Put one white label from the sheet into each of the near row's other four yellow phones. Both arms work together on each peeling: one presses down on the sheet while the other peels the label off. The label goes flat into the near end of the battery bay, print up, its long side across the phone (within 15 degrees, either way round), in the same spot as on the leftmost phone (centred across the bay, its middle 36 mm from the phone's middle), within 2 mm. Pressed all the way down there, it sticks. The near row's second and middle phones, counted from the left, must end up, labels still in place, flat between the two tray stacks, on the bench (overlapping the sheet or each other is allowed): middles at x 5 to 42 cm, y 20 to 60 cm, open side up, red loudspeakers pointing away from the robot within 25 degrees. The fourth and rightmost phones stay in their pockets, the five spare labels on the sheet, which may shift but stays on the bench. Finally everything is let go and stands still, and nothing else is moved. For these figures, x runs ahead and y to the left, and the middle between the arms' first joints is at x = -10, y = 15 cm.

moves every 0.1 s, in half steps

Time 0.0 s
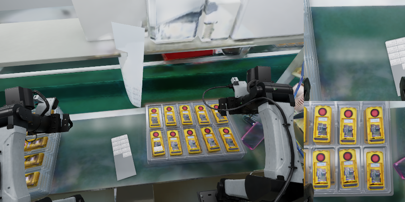C550 R580638352497588547600500506098 L403639335496588547600500508098

R482506499 L506508498502506500500
R466514495500498500500 L512516497504512500500
R440522493500496500495 L521528494508522501491
R426520494504498500495 L529528492514530501491
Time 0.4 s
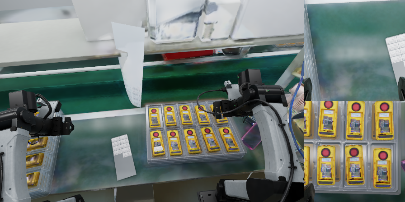C550 R574642351495590544600501509096 L403643334498589546600500505094

R446508500508502499500 L526514496516528499495
R450508502510504499495 L528512500518530499491
R446512504510506499495 L528514502518532499491
R428518500510504501500 L532526499518536497495
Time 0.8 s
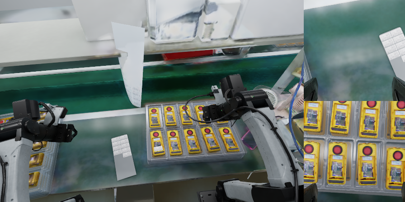C550 R562646349494590542599500514090 L408649332506586551599499490082

R450508504510506501500 L524514500514528499500
R453506508512508501500 L526512502516528497491
R447508508512508501500 L530514502518532497491
R428516502510504501500 L534528497518536495495
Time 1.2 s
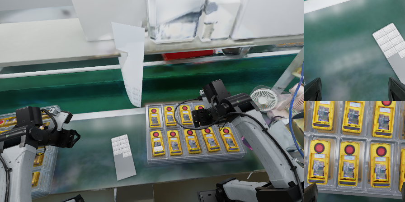C550 R551650347494590543599499516090 L411654331513584553597499477073

R449508506510506503500 L526514498516528497500
R451510510510508503491 L528512500516530497491
R443518511508508501491 L530514502518532495491
R421528506506502500500 L536526497517536493495
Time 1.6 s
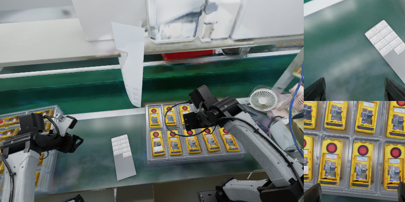C550 R542653346493590544598499518081 L414659330522581555594499465065

R443520507506504500500 L528514496514528495500
R447518510508506503500 L530512498517530493491
R441516509508506503500 L532514499519532493491
R421524506508504503500 L537526493519536491495
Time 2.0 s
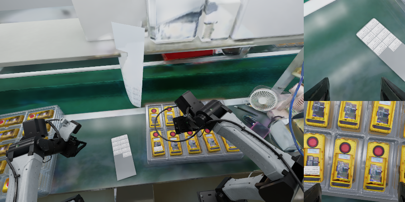C550 R532657345492590544598499520081 L418664329531578555588499453056

R441520509506504500500 L531514494515528493500
R443520509508506501491 L530512496517530493491
R439518507508506503491 L532512497517532491491
R421524504508502503500 L539524491517536489495
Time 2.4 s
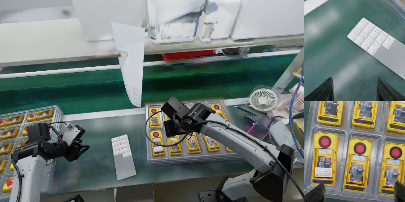C550 R522662344492590543598499522073 L421668328539575553581499442048

R441516507508502503500 L531514492513528491500
R439512509508504503495 L533514495515530489491
R433510509510504505495 L535516495515532487491
R413514505510500505500 L539530489513536485495
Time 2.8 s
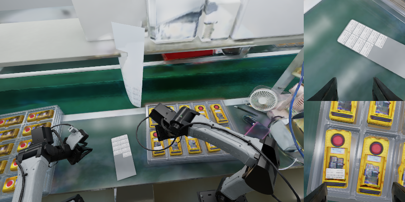C550 R514667342493590542597497523069 L424672327547572551574500433039

R433506509510502505500 L531520490511528487500
R433502511511502507500 L531516492513528487491
R427500512511502507500 L535516493515532487491
R409508507511500507500 L539526489513536485500
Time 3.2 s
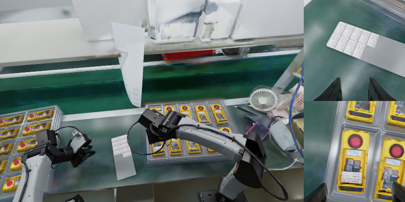C550 R502671341491590542597497525069 L428678326557568546563499422031

R429506508510502505500 L533518489509528487500
R433508507508502505492 L535516489511528485491
R429508508510502505492 L537516489511530483491
R413512505509500507495 L541526485510536481495
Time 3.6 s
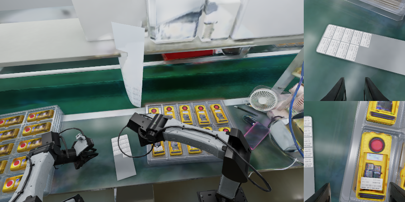C550 R493675341491590542596497526062 L430682325563565541554501416022

R432510503508500505500 L535516487507528485500
R438520503508502505500 L537514485509528483491
R435524507508502505500 L539514485511530483491
R421534506510502505500 L544524481508534479500
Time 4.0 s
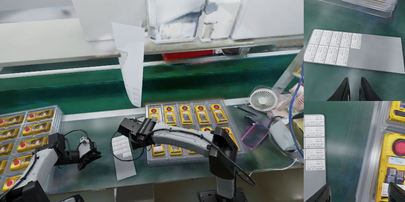C550 R482681340490590542596497528061 L434688324572561532540500408014

R418548501508502505500 L544528479506536478494
R424554502508502505500 L544528479508536479494
R427556504507504507500 L546526482508536477500
R445530508509504507500 L535512485508526481500
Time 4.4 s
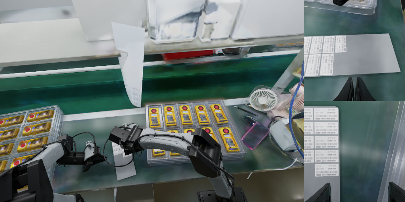C550 R473692338491591541596496529061 L439695322580557518523499403006

R449528508507504507500 L537518487508520481500
R453526506507504507500 L537522489507518483500
R453526508507504507500 L539528487501516482500
R461532505504502504500 L535526491501510484494
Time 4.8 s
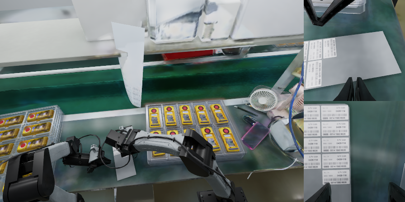C550 R468698338490591541596498528061 L443701320584554511513500401003

R468528503 L530518496501504486494
R470520504502502504500 L526512496501502488500
R474510502 L520504498497500488500
R474510500 L518502497495498488500
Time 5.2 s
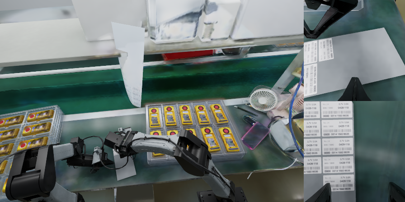C550 R466702339491591541596497528061 L446705321584553511510504401000

R478512498500500502500 L518504495493498487500
R478516498 L521506492491498487500
R478514496 L519502489491498487500
R482516497498500502500 L519500489491498487500
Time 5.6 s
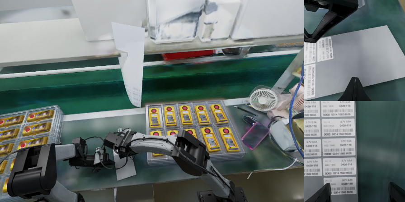C550 R465704339491591540596497528061 L447707321584553511510505401000

R480514496 L519502491491498487500
R480510496 L519500489491498487500
R482506497 L515496489489498487500
R482502499 L513490489491498487500
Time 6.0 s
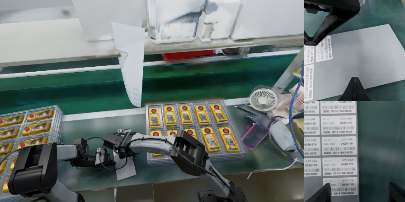C550 R465705339491592539596497528061 L448709322584553511510505401000

R482502499 L513488489491498487500
R482502499 L513488489491498487500
R484502499 L513488487489498487500
R486502497 L511490487491498489500
